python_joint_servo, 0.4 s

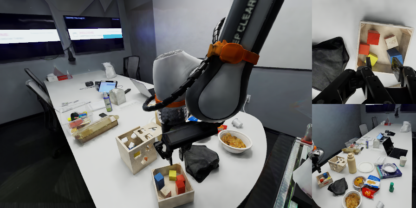R joints 22 8 11 -153 -7 160 59, 336 226 171, -3 -1 -100, 36 93 -2, 38. Camera 108 469 542, 71 -56 -42, -65 -76 -9
arm.servo_j([0.375, 0.138, 0.191, -2.678, -0.116, 2.793, 1.029])
arm.gripper.move(0.038)

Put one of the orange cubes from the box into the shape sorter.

arm.servo_j([0.467, 0.234, 0.099, -2.742, -0.240, 2.985, 1.260])
